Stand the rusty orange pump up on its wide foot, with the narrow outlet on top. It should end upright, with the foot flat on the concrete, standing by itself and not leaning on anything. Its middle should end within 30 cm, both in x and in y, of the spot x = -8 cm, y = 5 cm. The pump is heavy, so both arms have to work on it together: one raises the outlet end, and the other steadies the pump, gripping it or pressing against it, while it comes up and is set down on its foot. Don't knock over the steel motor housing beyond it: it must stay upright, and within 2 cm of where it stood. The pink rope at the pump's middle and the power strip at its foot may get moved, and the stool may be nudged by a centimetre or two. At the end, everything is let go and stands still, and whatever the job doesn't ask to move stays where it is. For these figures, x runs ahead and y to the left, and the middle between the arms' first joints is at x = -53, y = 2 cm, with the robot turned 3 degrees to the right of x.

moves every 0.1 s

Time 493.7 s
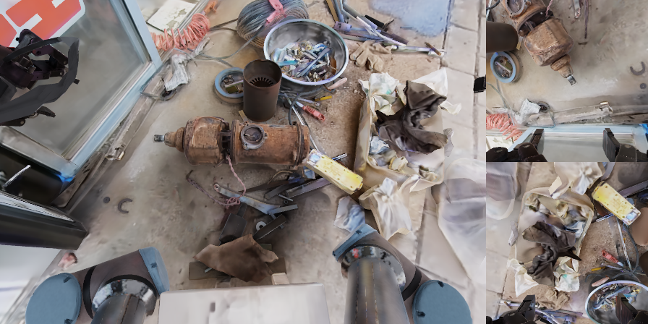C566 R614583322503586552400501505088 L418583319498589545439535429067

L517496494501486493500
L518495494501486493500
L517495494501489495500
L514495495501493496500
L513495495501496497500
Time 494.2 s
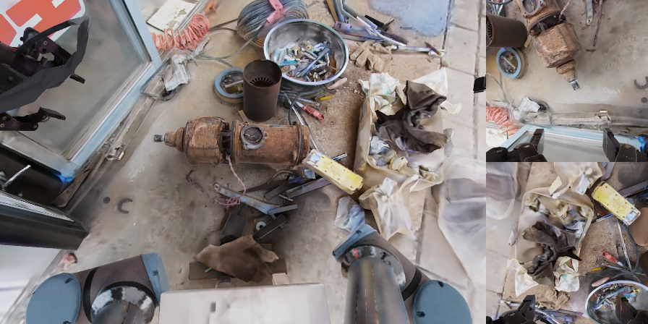C566 R614583322503586552400501505088 L423582317499589545451539422067

L512495496501497498500
L511495496
L510496496500498499500
L507496497
L507496497500499499494
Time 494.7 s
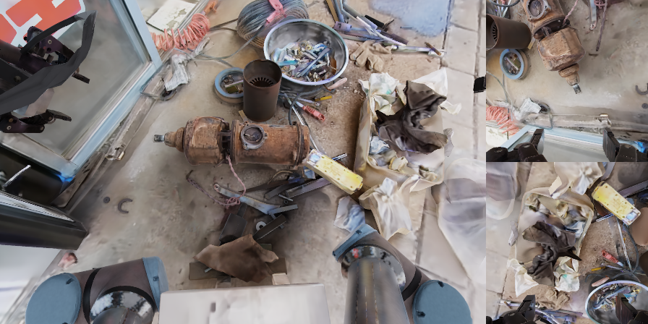C566 R614583322503586552400501505088 L426581316499589545453540421067

L506497497500500499494
L506497497500500499494
L506497497
L506496497
L505497497
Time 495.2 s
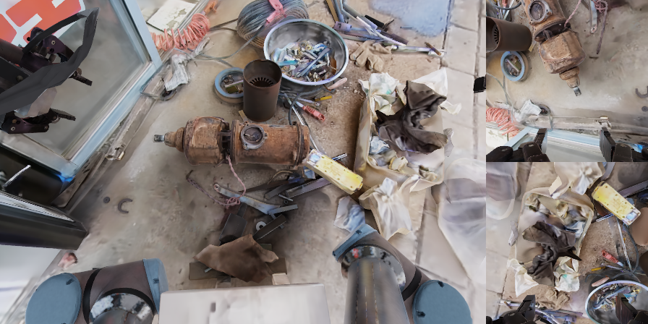C566 R614583322503586552400501505088 L428581315500589545453540421060

L505496497
L504496498
L504496497
L504496498
L504496497
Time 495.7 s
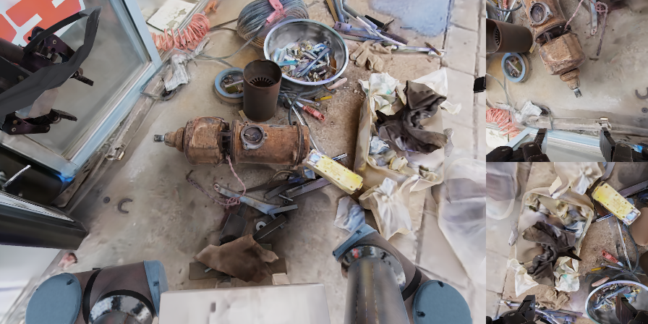C566 R614583322503586552400501505088 L429580314500589545453540421060

L504496497500500499500
L504497498
L504497498
L504497498
L504497498
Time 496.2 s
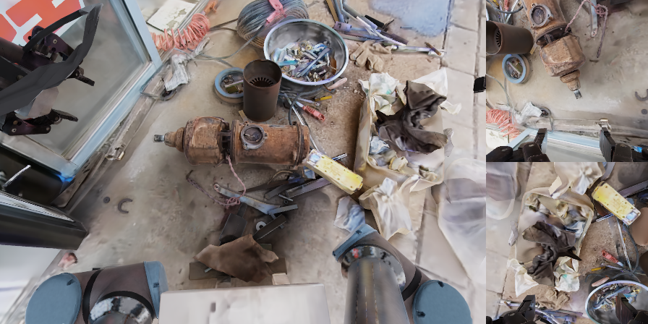C566 R614583322503586552400501505088 L430579313500589545454540421060

L503497498
L502497498
L501497499
L500496499
L500500500
hold
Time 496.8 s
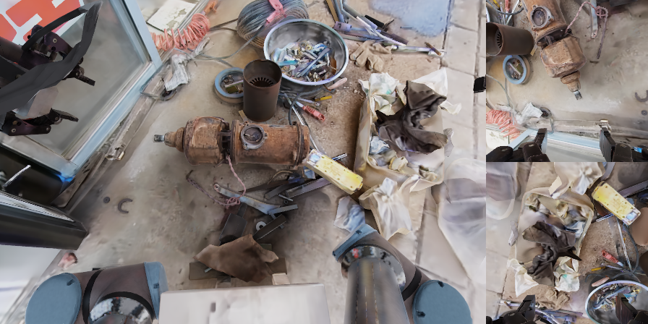C566 R614583322503586552400501505088 L431579313501589545454540421060

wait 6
R491500501499500500500 L501503504499499500500
R482501502498500500500 L502507508498499500500
R466502505496500500495 L503515515497497499500
R454502507494500500495 L504522521495496499500
R438503509492500500490 L505532527494495499500
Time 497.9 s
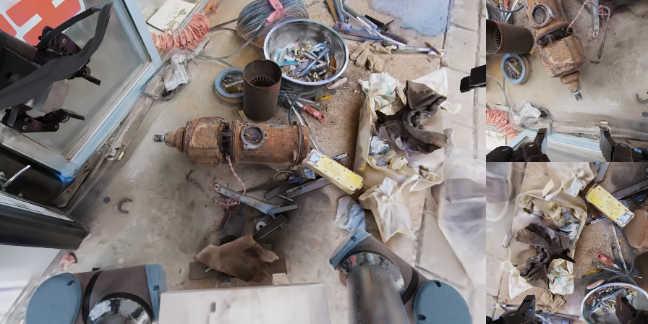C566 R607584323503587549400501505086 L431582316500590543456539419060

R425505510491500500490 L505539532493494498500
R411507512489501501487 L505548535492493498500
R401510514488501501489 L504555538491492498500
R393513515487501501486 L503561537490491498500
R389515515486500500488 L501566537489491498500
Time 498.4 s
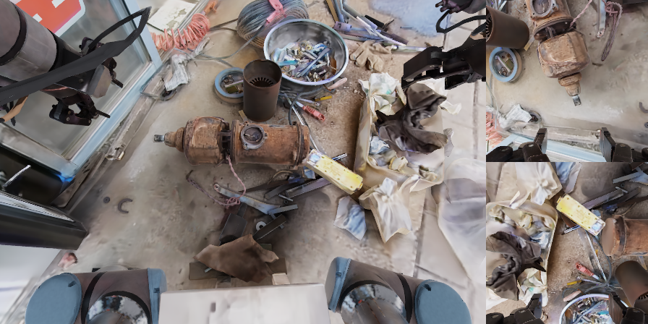C566 R580586327502592538400500505074 L433596326499593536463533413060

R386519515486500500485 L499569534489491498500
R385522515486500500488 L498571532489491498500
R386527515486500500485 L496572529489491498500
R386531515486501500488 L495573527489491498500
R388537515486501500486 L493574524489491498500
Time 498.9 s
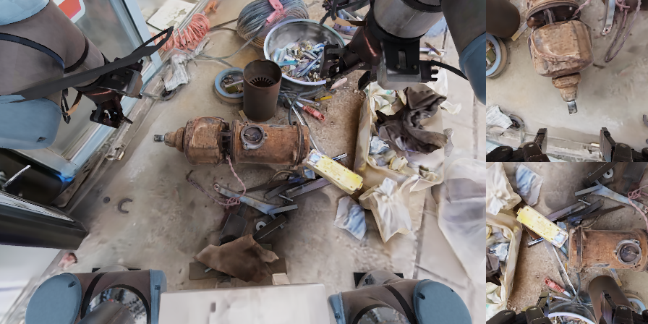C566 R547593332501597524400500505059 L432617336498597525472523407060

R390542515485501500489 L492574522489491498500
R393550514485500500486 L490575520489490498500
R397556514485500500489 L489575518489490498500
R403565514485500501486 L488576516489490498496
R409572514485500501488 L487576514489490498495
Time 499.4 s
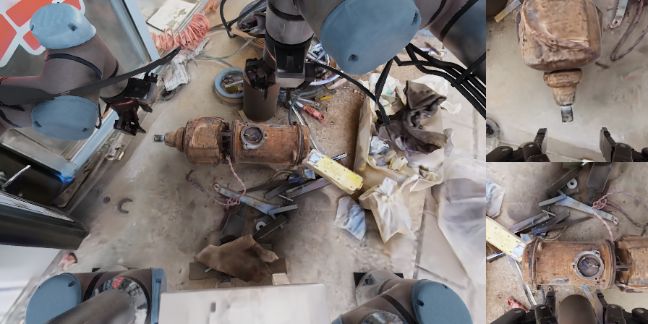C566 R515608338501600509400500506045 L430639342498599513481513403060

R421578513489500501490 L487573512490491498495
R431580512492500500493 L488569511490491498490
R446577510495500500500 L489562509491492498500
R458573509 L490555507492493498500
R470563507 L491546505494494498500
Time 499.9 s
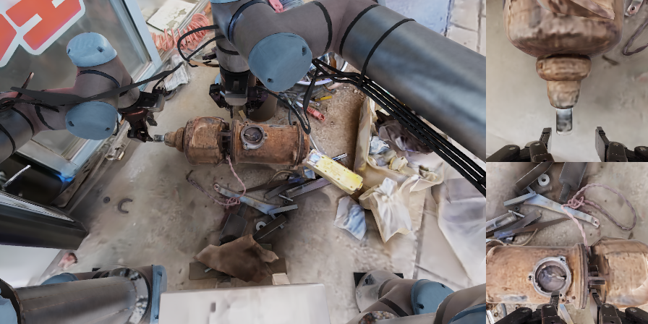C566 R496631342500600501400500506036 L426659345499600504490504401051

R479555505 L492538504495495498504
R487539503 L495526503496497499505
R493525501 L497517502498498499505
R496515500 L498510501498499499505
R498508500 L499505500
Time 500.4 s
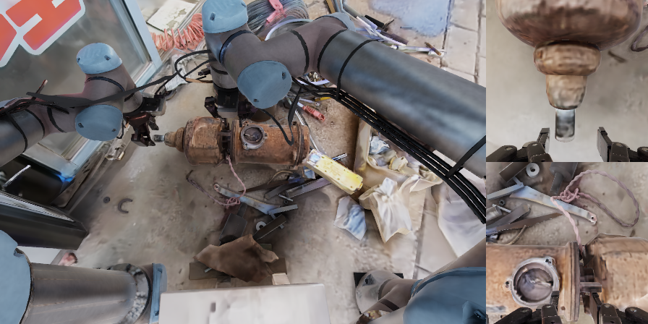C566 R492642343500600500400500506036 L425666346500600500493500400055

R499504499 L499503500
R499503499
hold
hold
hold
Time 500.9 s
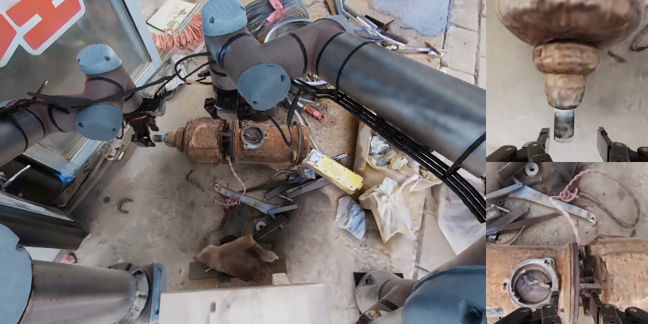C566 R492643342500600500400500506036 L425667346500600499494499400055

hold
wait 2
R500500501 L500500500501500501491
R500501501 L500502501501500501491
R500502501 L500503501501500501491
R500503501 L501504500
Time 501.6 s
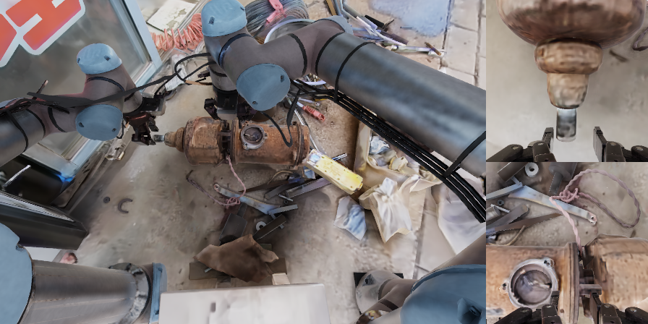C566 R491643342500600500400500506036 L424667347500600500494500400046

R500503501 L501505500
R501504501 L501505500
R501504501 L501505500
R501503501 L500504500
R500503501500501500500 L500505500
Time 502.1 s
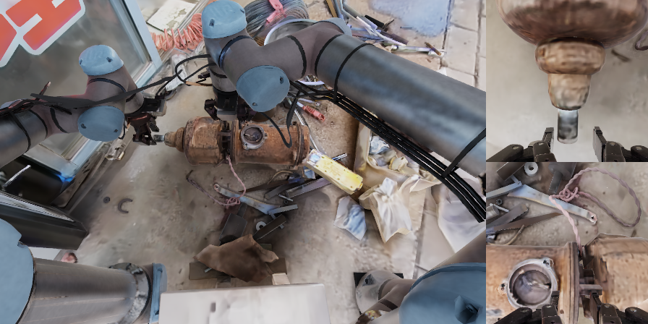C566 R491644343500600500400500506036 L425668347500600500494500400046

R500504501 L500505500
R500504502 L500505500499501500500
R501504501 L500505500
R501504501 L500505500
R501504501 L500505500
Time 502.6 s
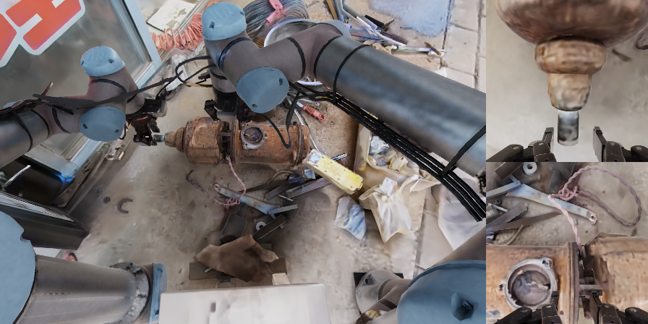C566 R491645343500600500400500506036 L425669347500600500493500400046

R501504502 L500505501
R501504502 L500504501
R501504502 L501504500
R501504501 L501504500
R500504501 L501504500
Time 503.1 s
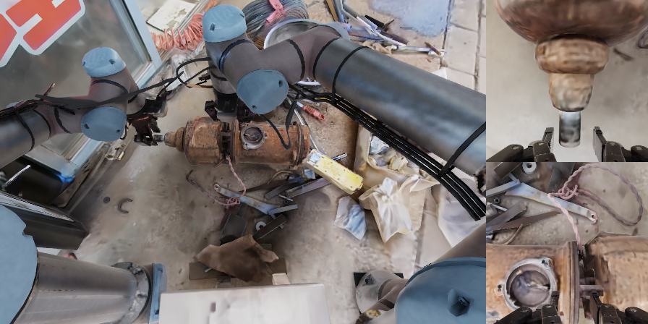C566 R491646343500600500400500506036 L425670348500600500493500400046

R500504501 L501505500
R500504501 L500505500
R500504501 L500505500
R501504501 L500505500
R501503501 L500505500
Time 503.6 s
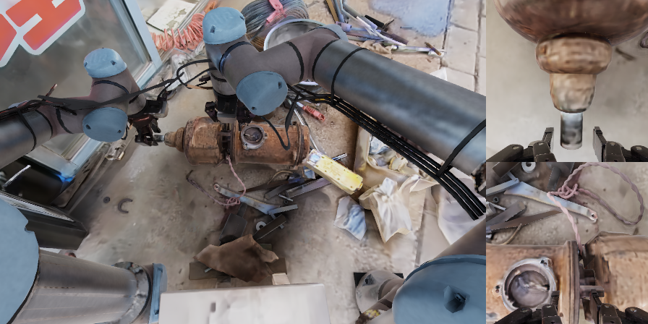C566 R491647343500600500400500507036 L425671348500600500493500400046

R501503501500501500500 L500505500
R501504502 L500505500
R501504502 L500505500
R501504502 L500505500
R500504502 L501505500500501500500
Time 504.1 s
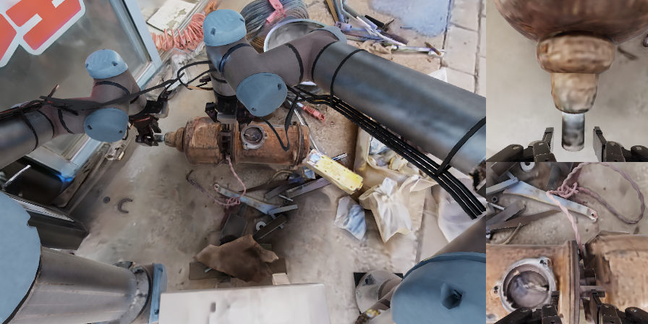C566 R491648343500600500400500507036 L425672349500600500493500400046

R500504501 L501505500
R500504501 L501505500
R501504501 L501505499
R501504501 L500505499
R501504501 L500505499
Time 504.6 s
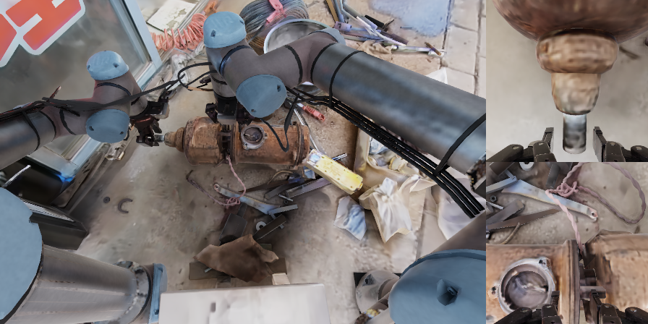C566 R491649343500600500400500507036 L425673349500600500492500400046

R501504501 L500505499
R501504501 L500506499
R501504501 L500506498
R501504501 L500506498
R501504501 L501505498
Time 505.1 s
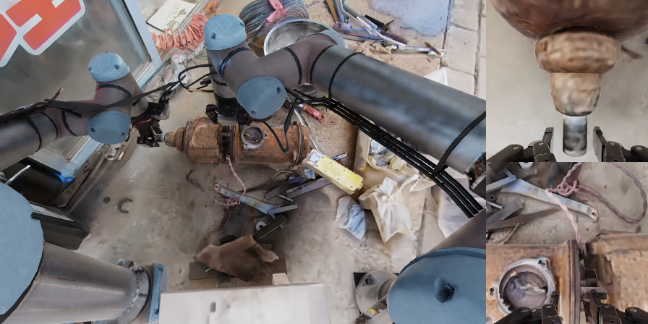C566 R491651343500600500400500507036 L425674349500600500492500400046

R501504501 L500505499
R501504501 L500505499
R501504501 L500505499
R501504501 L500505499
R501505501 L500506498
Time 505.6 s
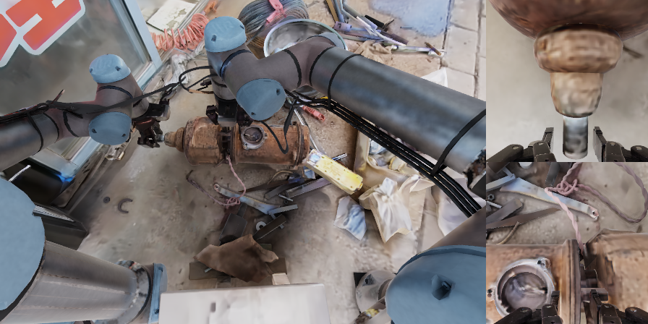C566 R491652344500600500400500507036 L425675349500600500492500400046

R501504501 L500505498
R500504501 L500505498
R500504500 L500505499
R501503500 L500504499
R501504500 L500505499
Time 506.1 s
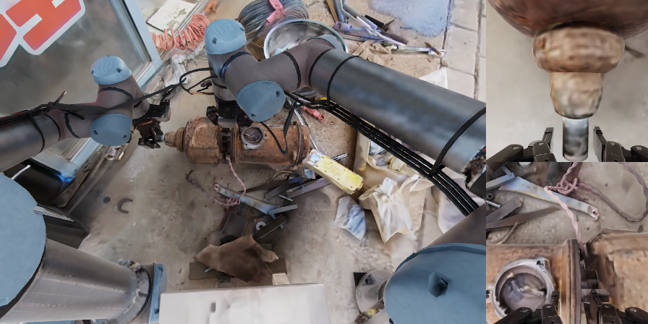C566 R491653344500600500400500507036 L425676349500600500492500400046

R501504500 L500505499
R500503501 L500505498
R500503501 L501505498
R500503501 L501505498
R500503501 L500504499
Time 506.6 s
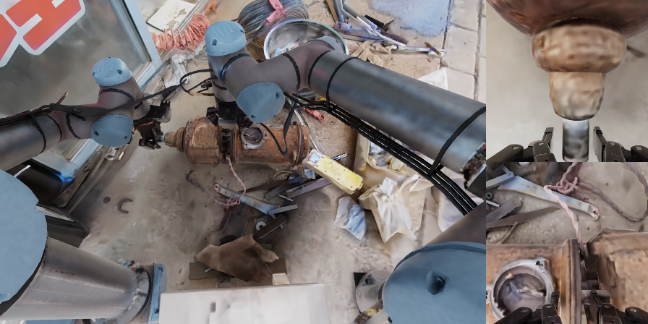C566 R491654344500600500400500507036 L425678349500600500492500400046

R501504500 L500504499
R501504500 L500505499
R501504500 L500504499
R501504500 L500505498
R500504501 L501505498
